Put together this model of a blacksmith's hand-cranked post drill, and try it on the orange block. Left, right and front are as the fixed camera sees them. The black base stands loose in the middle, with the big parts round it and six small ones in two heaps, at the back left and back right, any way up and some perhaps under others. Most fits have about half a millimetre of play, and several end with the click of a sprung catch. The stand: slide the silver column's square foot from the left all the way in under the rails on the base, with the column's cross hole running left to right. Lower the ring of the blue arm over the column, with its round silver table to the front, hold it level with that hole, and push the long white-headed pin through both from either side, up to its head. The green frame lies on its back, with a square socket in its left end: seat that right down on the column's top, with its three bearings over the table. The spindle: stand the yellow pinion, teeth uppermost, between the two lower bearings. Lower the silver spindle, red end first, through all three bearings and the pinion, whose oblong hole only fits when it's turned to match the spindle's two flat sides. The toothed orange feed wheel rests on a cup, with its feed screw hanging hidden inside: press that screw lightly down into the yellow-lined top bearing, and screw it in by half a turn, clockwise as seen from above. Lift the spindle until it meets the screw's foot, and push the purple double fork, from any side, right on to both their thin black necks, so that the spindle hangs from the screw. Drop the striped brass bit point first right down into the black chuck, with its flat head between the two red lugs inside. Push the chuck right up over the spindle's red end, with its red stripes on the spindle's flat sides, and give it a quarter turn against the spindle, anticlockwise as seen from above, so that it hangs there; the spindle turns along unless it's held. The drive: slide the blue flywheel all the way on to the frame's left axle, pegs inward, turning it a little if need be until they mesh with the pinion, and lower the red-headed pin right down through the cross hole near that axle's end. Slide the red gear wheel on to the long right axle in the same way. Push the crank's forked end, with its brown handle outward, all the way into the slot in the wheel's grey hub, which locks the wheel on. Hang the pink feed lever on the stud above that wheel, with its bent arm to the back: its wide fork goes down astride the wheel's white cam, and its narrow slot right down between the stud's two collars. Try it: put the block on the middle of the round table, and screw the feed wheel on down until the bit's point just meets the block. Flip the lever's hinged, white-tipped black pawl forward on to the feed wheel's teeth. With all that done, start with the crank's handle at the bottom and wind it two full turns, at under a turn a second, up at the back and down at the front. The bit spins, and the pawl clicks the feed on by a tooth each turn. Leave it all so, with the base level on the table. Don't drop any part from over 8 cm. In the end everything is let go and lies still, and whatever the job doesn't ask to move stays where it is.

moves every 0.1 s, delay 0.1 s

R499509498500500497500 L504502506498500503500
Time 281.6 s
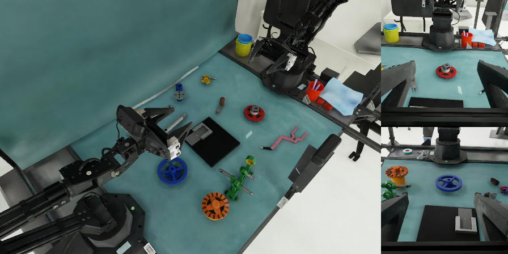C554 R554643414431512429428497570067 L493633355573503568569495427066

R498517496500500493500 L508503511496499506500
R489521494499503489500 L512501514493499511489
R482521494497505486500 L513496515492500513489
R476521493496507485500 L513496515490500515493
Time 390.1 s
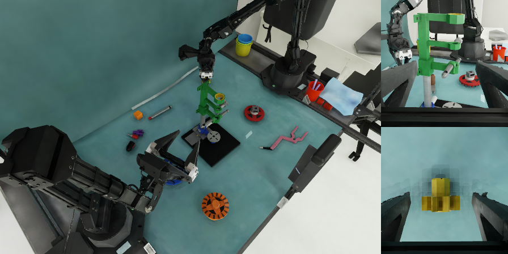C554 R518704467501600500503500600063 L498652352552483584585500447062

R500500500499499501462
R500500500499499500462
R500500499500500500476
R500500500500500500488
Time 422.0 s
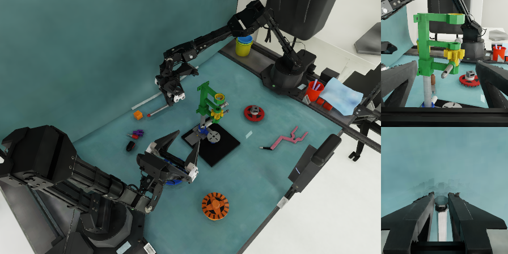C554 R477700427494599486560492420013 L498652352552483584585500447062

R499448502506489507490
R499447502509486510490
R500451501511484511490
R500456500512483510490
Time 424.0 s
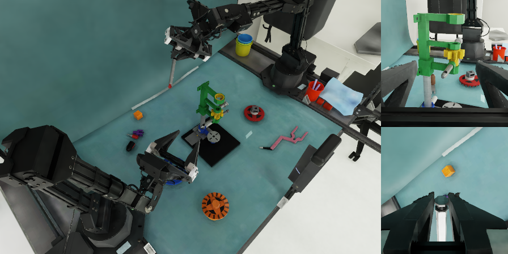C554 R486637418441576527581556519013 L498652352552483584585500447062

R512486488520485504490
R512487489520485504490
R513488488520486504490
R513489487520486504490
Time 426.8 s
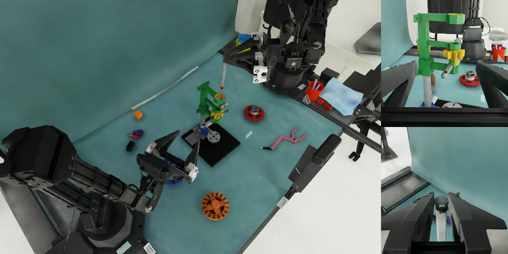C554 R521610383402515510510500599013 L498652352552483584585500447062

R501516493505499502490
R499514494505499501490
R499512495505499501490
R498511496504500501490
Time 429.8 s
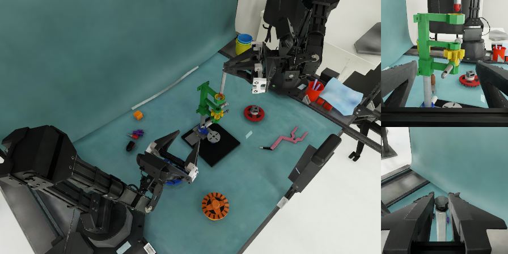C554 R521617381401513510509496600013 L498652352552483584585500447062

R500518500
R499518500500501501490
R499512500
R499510500
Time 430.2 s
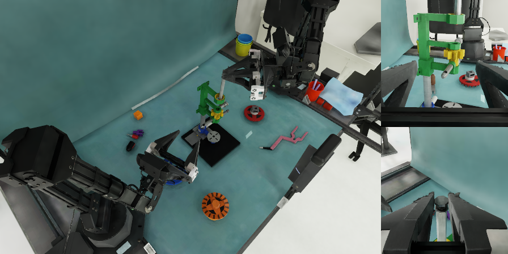C554 R521622381401513509509496600013 L498652352552483584585500447062

R500509501
R500511501
R500508501
R499507501
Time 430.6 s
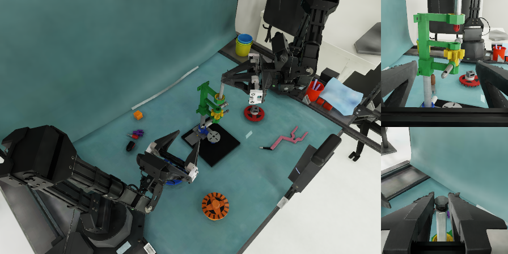C554 R521626381401513510509496599013 L498652352552483584585500447062

R499508501
R499509501
R499508501
R499504502
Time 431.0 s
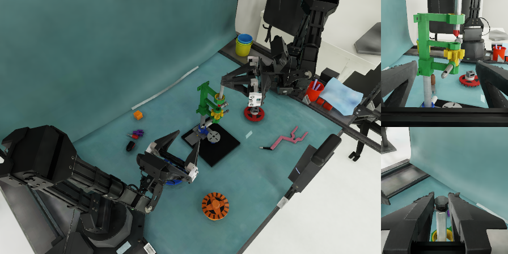C554 R521628381401512510509496599013 L498652352552483584585500447062

R500502502
R499501502
R499500502
R499500502
R499499502
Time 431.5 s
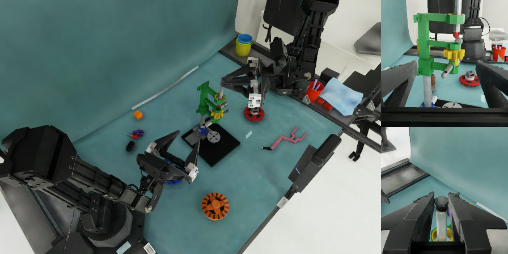C554 R521629381401512510509496599013 L498652352552483584585500447062

R499500502
R499499502
hold
hold
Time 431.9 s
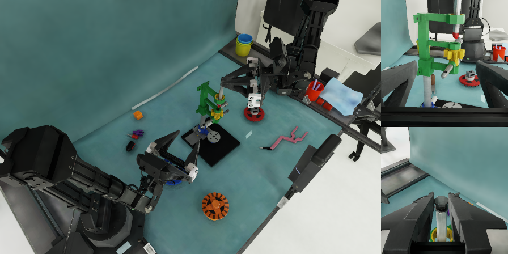C554 R520629381401512510510496599013 L498652352552483584585500447062

hold
R498502501499502500490
R497503504498504499490
R497504502498504499490
R498505500
R499506498500500500490
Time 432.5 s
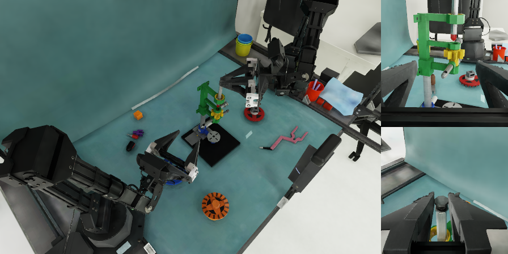C554 R520630382402513513513498599013 L498652352552483584585500447062

R499507498
R499509499
R500511498
R500511498
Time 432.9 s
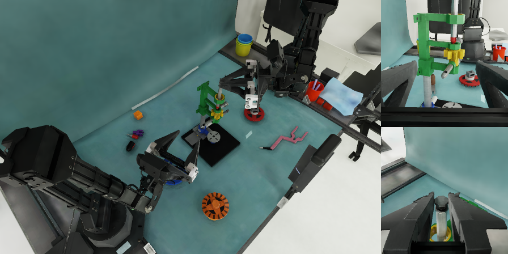C554 R520632382402513513513498599013 L498652352552483584585500447062

R500511498
R500511498
R500512499
R500511499
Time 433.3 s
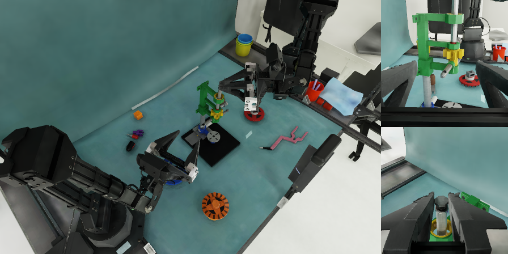C554 R520634382402513513513499599013 L498652352552483584585500447062

R500511498
R500511499
R500510499
R500510499
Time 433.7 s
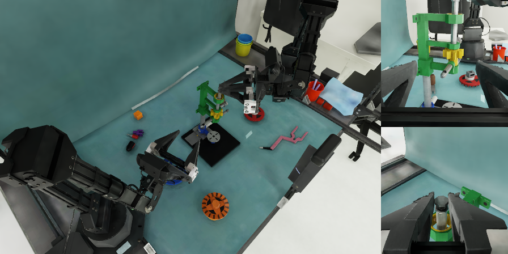C554 R520637382402513513512498599013 L498652352552483584585500447062

R500511499
R499510498
R499511499
R499511499
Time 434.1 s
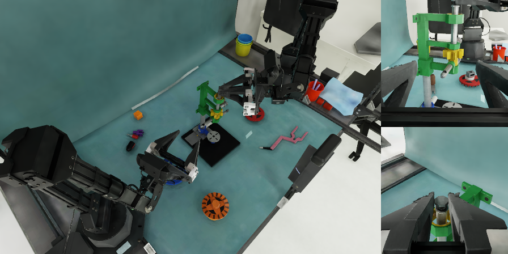C554 R520639382402513512512498599013 L498652352552483584585500447062

R500509499
R501506499
R502504498
R501504499
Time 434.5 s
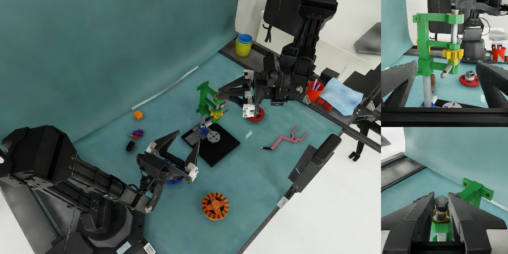C554 R520640382402513513512498599013 L498652352552483584585500447062

R501504499
R502504498
R501503499
R501502499
R501501499
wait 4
R501500500500499500514 L499503500496501500500
R500500500500500500512 L497506501491502500500
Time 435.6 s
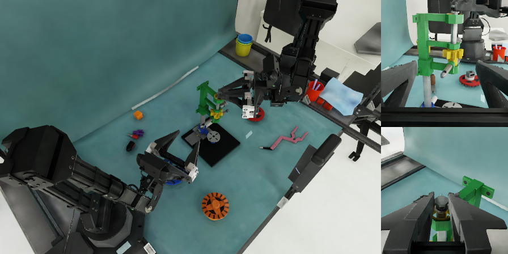C554 R520641382402513513513497599014 L498653352552484584585499447062

R500499500500500500509 L498513505486504503483
R500498500 L498520508484505505483
L503521513483505506489
L507521515482505506500
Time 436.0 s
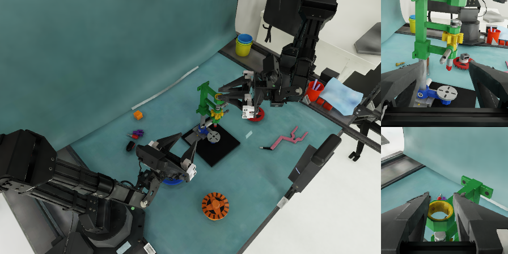C554 R520641382402513513513497599023 L498658354557502582582493443046

L512522515481505506500
L515522515482506507500
L517520512482507507500
L518518511482507507500
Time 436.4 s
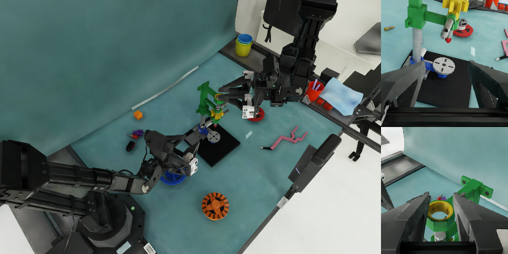C554 R520641382402513513513497599023 L501668359561527575579485441045

L520516508482507507500
L521513506482507506500
L523511502482507506500
L523509500482507506500
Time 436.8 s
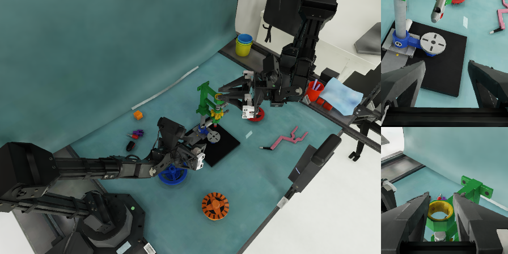C554 R520641382402513513513497599023 L508675361563548561576477439045

R510498499 L525506494482507506500
R519497499499500499500 L526504491483508507500
R526496497 L526502487482507508500
R528496497 L525500484482505508500
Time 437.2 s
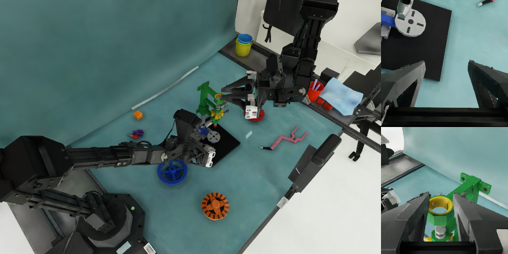C554 R524641381402514513513498599023 L516678358562566542574468440045

R528498499500500500540 L523498480484505510500
R528498500500500501540 L522496476485505511500
R531506499501499505529 L520494472485503512500
R534513499502499509510 L517493469485502512500
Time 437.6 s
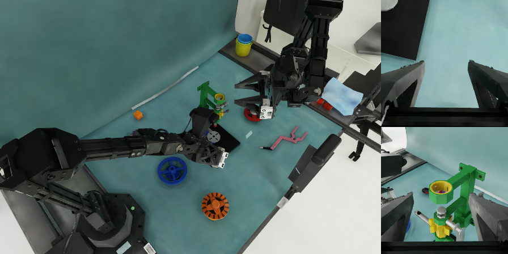C554 R533640380402512513512498599060 L521680351554580526576466445045

R533517500502498511500 L514491466487501513500
R530522501503498512500 L511492464488500515500
R525524502504497513500 L507490461490500516500
R522525503504496514500 L503490460491500517500
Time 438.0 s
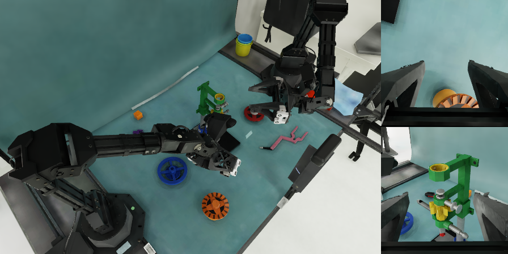C554 R545645380401497510510500599066 L524680337535593509584473452045

R517524503504495513500 L498490460493499518500
R513521503504495510500 L496490463495498516500
R508516503503497507500 L497492474497499511500
R507513502503497506500 L497492479498500509500
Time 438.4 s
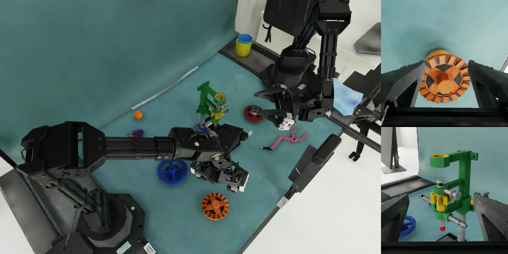C554 R549651381401484505505499600066 L522679324515599502589488456045

R506513502503497505500 L496493483499500509500
R507513502503497504500 L497492483499500508500
R505512502502498503500 L498493485499500505500
R504510502502498503500 L499497490500500503500
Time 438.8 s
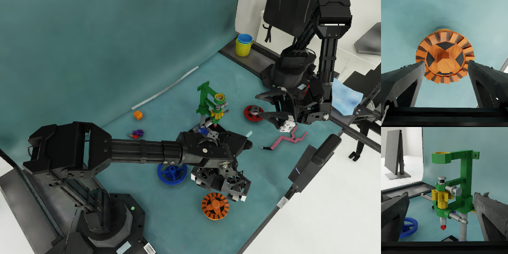C554 R551653381402479502502499600066 L520678319504600501590497457045

R503509502502499503500 L500499493500501502500
R502508502502499502500 L500500494
R502507502 L499501494500501501500
R502508502502499502500 L498503494500500502500
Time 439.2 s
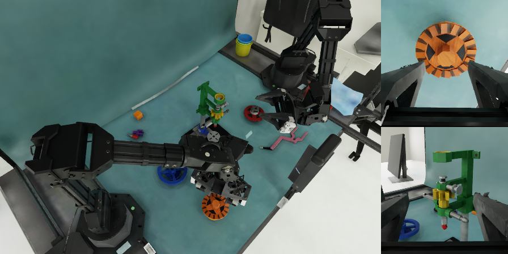C554 R551654381403477500501499600066 L519679318502600501590499456045

R502508502502499502500 L497504494
R502508502 L498502496
R501506502 L499500497
R501506503 L499500498
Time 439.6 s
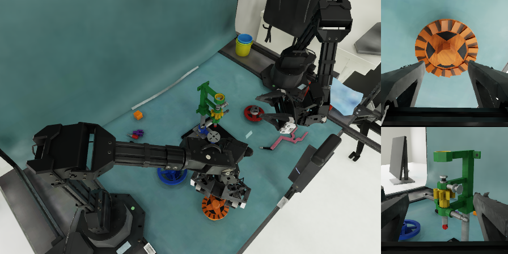C554 R552655381403476500500499600066 L519680317500600500590500457045

R502506502 L499499498
R501506502 L499499498
R501504502 L499498498
R500503501 L499498498
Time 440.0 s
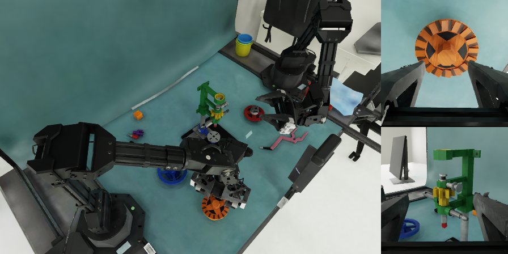C554 R552656382403475499500498600066 L519681317500600500590500457045

L499498499
hold
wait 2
L501507500499501500500
L500513500499502500500
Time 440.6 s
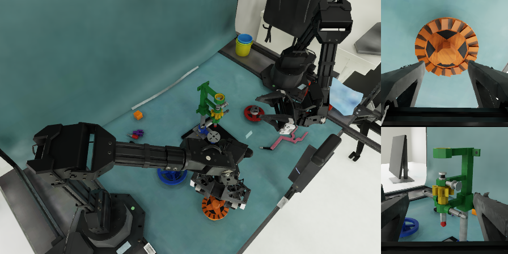C554 R552656382403475499500498600066 L519681316500600500590500456045

L500517500
L500517500500502501500
L500515500
L500514501
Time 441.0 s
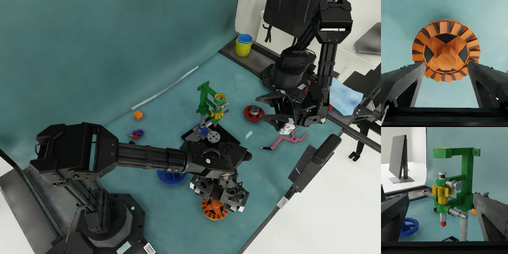C554 R552656382403475499500498600066 L519685316500600500589500455045

L500513500
L500512500
L500512500499500500500
L500511500
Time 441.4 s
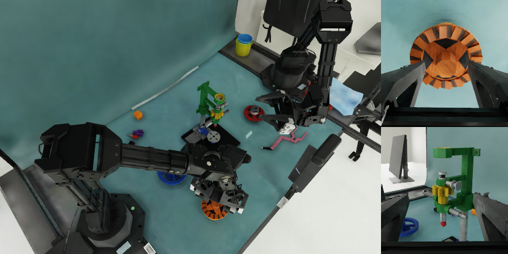C554 R552656382403475499500498600066 L519688316500600500589500455045

L500508501
L500506500
L499505501500500501463
L499504501500500501463
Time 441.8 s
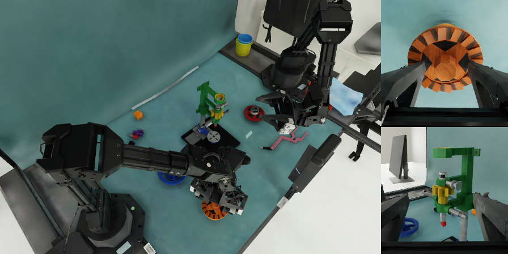C554 R552656382403475499500498600066 L519689316501600500589499455032

L499504501500500501476
L500503501500500501487
L500503500500500501487
L500503500500500501487
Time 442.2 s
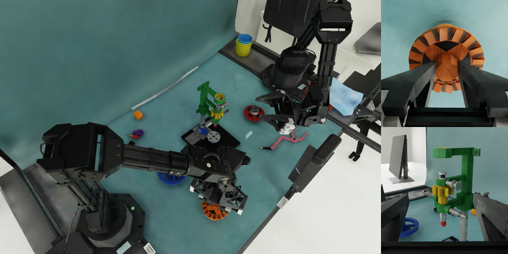C554 R552656382403475499500498600066 L519690316501600500589499455022

L500503501
L500502501
L500502500
L500502500
L499503500
L500502500
L500502500
L500502501
L503484500500500499490
L505466498500500498490
L505455501
L505450503500499496490
L503447507500495497490
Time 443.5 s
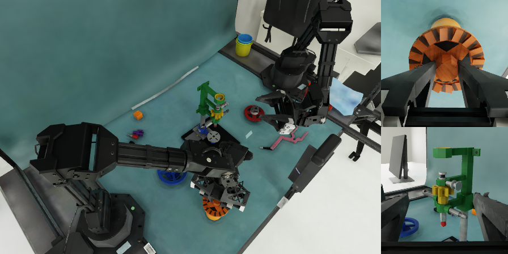C554 R552656382403475499500498600066 L519680316500600500589500455022

L502443512500492498490
L501446522501485500490
L501451529501480502490
L501458532501478502490
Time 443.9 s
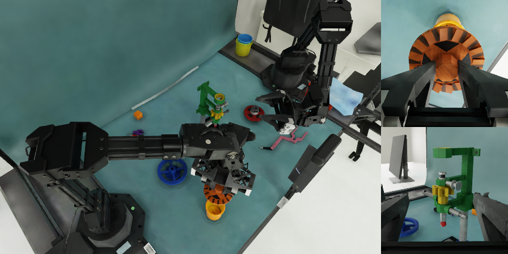C554 R552656382403475499500498600066 L519663321498600500595502468022

L501463533501477502490
L502467532501477502490
L502469532501477502490
L501472532501477502490
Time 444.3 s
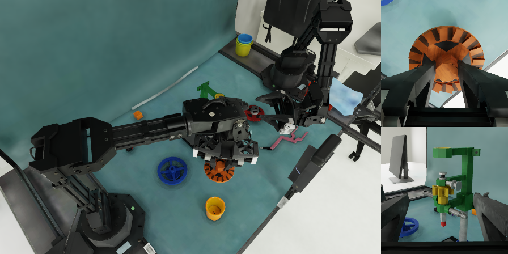C554 R552656382403475499500498600066 L519652332494600499600506496022

L501473532501478501490
L501473533501478501490
L500473533501477501490
L500474533502477501490
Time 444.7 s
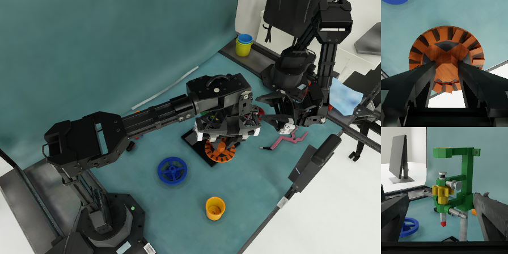C554 R552656382403475499500498600066 L519645342491600498597509523022

L499474533502477501490
L500475533502477501490
L500475533502477500490
L499475534503477499490
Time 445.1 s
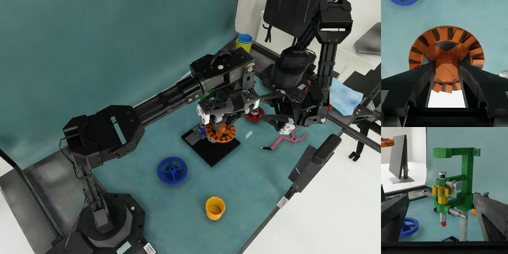C554 R552656382403475499500498600066 L520639352490599497588511546022

L498475534503477499490
L498476534504477498490
L497477534504477498490
L498477533504477497490
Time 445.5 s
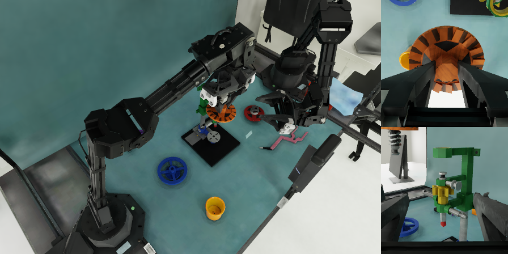C554 R552656382403475499500498600066 L520632363491600497572509569022

L498477533505478496490
L497479532505479495490
L497482529506481494490
L495486520504486495490
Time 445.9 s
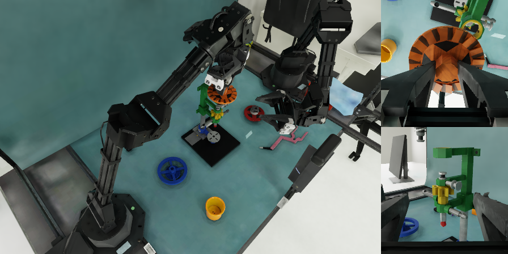C554 R552656382403475499500498600066 L520626375495600501549502587022

L496490517504489496490
L498492515504490496490
L498493514504490496490
L497493512503492496490
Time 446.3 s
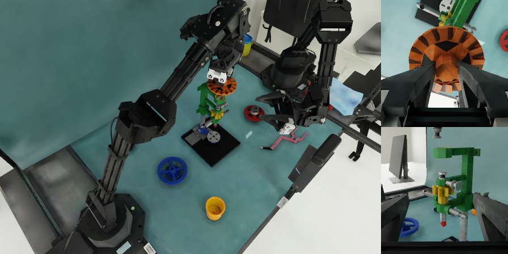C554 R552656382403475499500498600066 L521626380498600504538497592022

L496495507502495497490
L497499503501497499490
L498501500
L496498497500499499490
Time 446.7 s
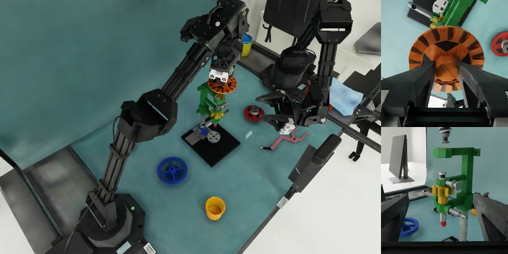C554 R552656382403475499500498600066 L521629383498600503535498594022

L496495496
L495491496
L496490497
L496489497
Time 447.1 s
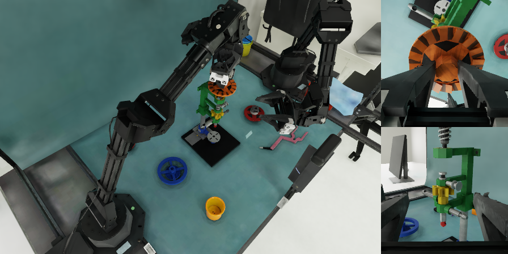C554 R552656382403475499500498600066 L521630382498600503535498594022

L496489496
L496489497
L496489497
L496490497
L497492498
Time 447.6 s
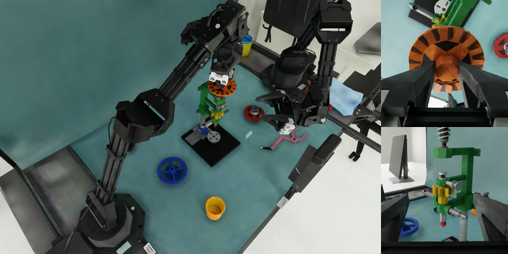C554 R552656382403475499500498600066 L521629382499600503534497594022

L498496500
hold
hold
hold
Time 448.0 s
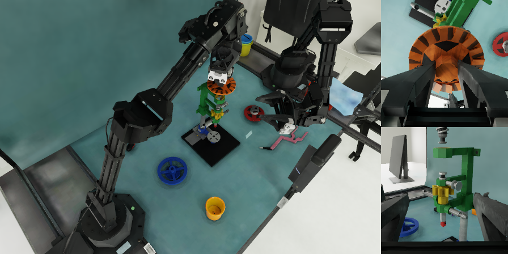C554 R552656382403475499500498600066 L521628381500600504534497594022

hold
hold
hold
L500502501
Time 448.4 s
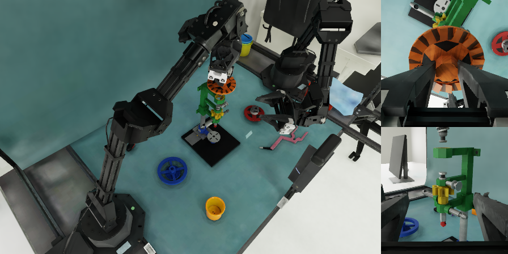C554 R552656382403475499500498600066 L521627382500600504534496594022

hold
L500502500
hold
L500502500
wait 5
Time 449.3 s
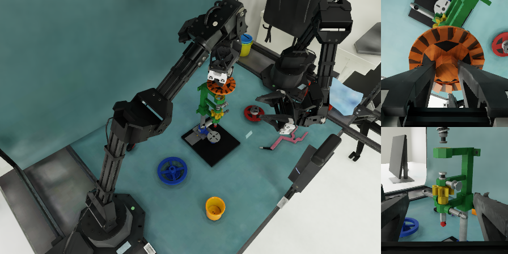C554 R552656382403475499500498600066 L520628382499600504534497594022

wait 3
L501503500
L502508499
L502510498500501500490
L502508497
L502505497
